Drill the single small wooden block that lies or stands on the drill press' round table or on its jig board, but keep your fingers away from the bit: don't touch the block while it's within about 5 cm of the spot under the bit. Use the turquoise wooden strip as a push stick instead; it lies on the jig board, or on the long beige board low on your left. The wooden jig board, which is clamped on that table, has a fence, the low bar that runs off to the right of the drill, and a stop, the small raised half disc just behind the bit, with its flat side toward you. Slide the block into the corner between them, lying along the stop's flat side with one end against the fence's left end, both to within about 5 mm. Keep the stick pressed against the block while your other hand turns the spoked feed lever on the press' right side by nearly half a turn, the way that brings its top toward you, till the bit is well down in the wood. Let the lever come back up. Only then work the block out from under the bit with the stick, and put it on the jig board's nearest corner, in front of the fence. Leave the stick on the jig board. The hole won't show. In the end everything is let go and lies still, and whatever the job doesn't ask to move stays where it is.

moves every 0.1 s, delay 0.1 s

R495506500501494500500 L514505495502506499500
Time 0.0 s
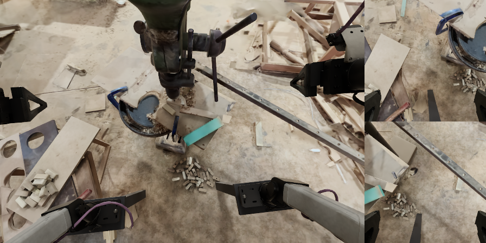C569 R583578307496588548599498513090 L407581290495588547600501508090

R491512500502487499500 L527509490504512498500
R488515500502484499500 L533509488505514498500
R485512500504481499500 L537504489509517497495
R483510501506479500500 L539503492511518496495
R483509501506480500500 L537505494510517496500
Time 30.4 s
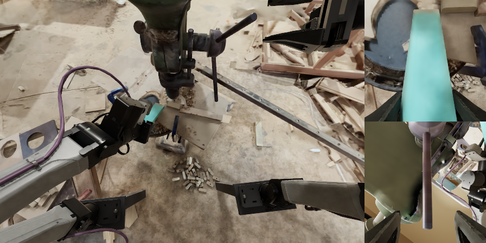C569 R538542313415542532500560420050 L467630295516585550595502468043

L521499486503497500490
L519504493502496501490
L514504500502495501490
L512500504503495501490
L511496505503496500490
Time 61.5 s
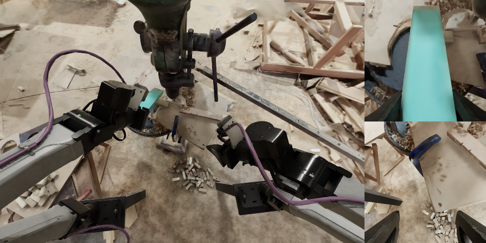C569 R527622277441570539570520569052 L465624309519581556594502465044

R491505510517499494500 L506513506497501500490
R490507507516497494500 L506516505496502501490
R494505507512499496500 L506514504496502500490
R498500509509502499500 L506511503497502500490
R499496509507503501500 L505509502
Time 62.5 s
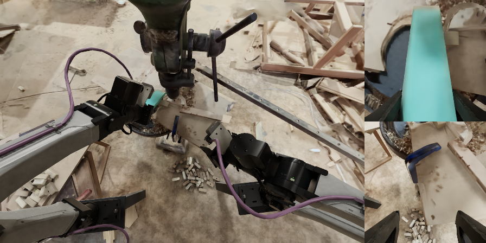C569 R523625279445568548566500575052 L467631313516585550594503465044

R501500503 L505507499
R501499502 L504505498
L504505498
L504505498
L504505497
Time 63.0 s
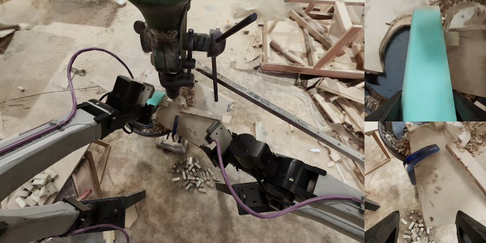C569 R523625279445567550566499575052 L468632313516585550594503465044

L503504498
L502503498
L502502499
hold
hold
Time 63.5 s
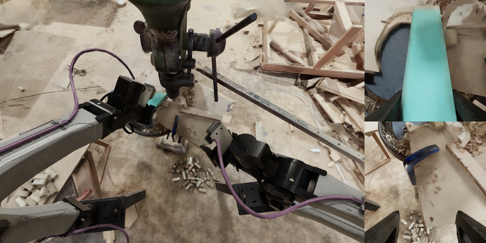C569 R523625279444567550566499575052 L468633313517586548593501464044

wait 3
L498502495
L497505491499499500490
L495505482
L493506474
L492505466498502501490
L493505462497505502490
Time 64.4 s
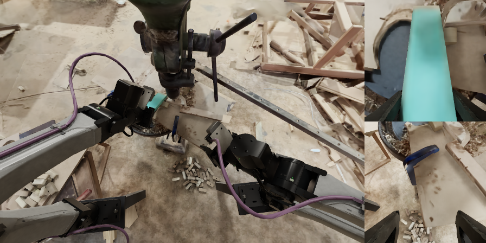C569 R523625279445567550566499575052 L468634310518585549593501464044

L494505462497507502490
L495505461497509502490
L496506459497511502490
L498507458497512501490
L495507466497508501490
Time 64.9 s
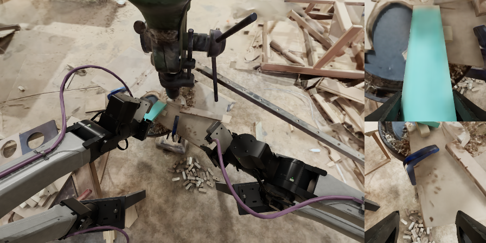C569 R523625279445567550566499575052 L467634299521585548590502457044

L492506474497504502490
L492497480500503500490
L492489481503504499490
L484485487505505498490
L478486495505504498490
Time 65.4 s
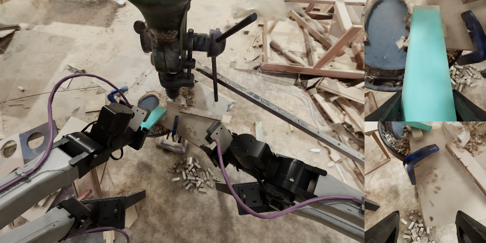C569 R523625279445567550566499575052 L465631293526583550588501452044

L477493498502503500490
L479498498500502501490
L484501495499502501490
L486499496
L488498496501501500490
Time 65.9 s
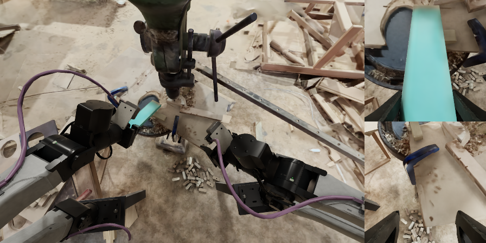C569 R523625279445567550566499575052 L458626295528580553588502452044

L489498497
L490498497501501499490
L490499497
L491499497500500499490
L493499496
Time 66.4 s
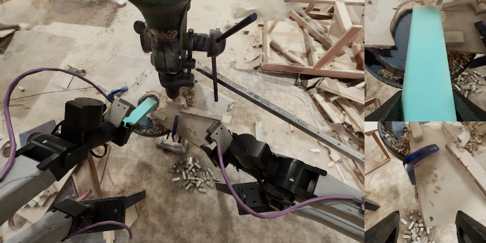C569 R523625279445567550566499575052 L455625296528579555588502453044

L496499495
L497500494
L498500494
L498499495
L498500495
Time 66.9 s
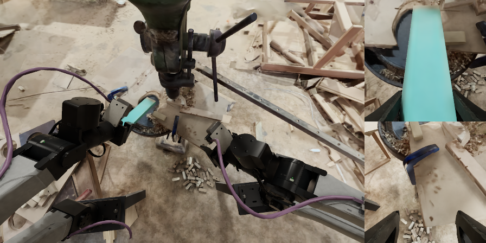C569 R523625279445567550566499575052 L454625296528579555588501453044

L498501495
L498503496
L499504496
L499504497
L500502499
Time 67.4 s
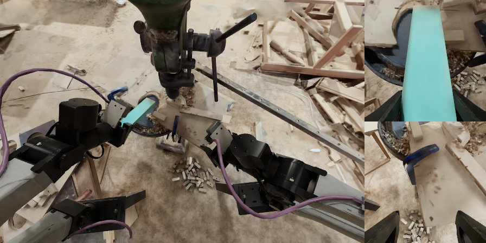C569 R523625279445567550566499575052 L453624295528579555588501453044

hold
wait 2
R486503505500501500500 L498501515505498499490
R472506510500502501500 L495503530509495497490
R460507515501503502500 L493504544513493496490
R463498515502503504500 L496502540512494497490
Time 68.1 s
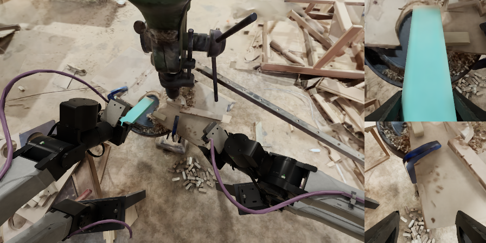C569 R521630280448571548566499575052 L452626298527577557589501455044

R459485522505504509500 L498499543514495496490
R454479528507505511500 L498498547516494495490
R450486530505505509500 L495502552517492494490
R459489523504504508500 L496501542514494495490
R461489525504504508500 L497498544516493494490
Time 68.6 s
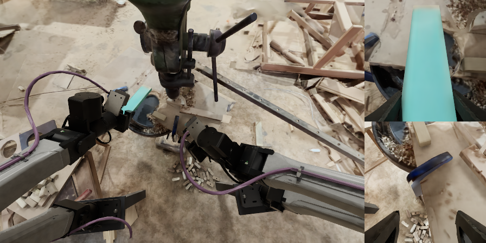C569 R508633286449571549568499573052 L450632312526570567592503461044

R461490527504503507500 L496497548519493494490
R456493531504503506500 L495501553520492493490
R465493526504503505500 L495499544517492494490
R467494527503503505500 L495496545519492494490
R467497530503504504500 L495493549522491493490
